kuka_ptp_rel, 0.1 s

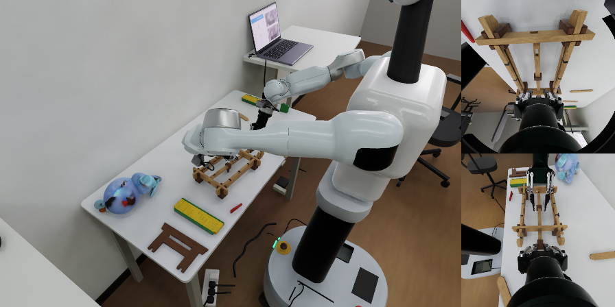R joints -4 42 -52 82 27 -23 -47, 493 -134 50, 8 49 -87, 99 -15 0, 22. L joints -24 -67 101 -61 114 14 -47, 513 -2 83, -13 -70 -71, 98 -18 0, 36. Camera -2 800 962, 41 -62 -67, -84 -55 0

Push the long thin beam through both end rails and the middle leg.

R: PTP_REL {A1 0.17, A2 -0.17, A3 -0.10, A4 -0.16, A5 -0.12, A6 0.58, A7 -0.52}
R: GRIP(0.0)
L: GRIP(37.2)
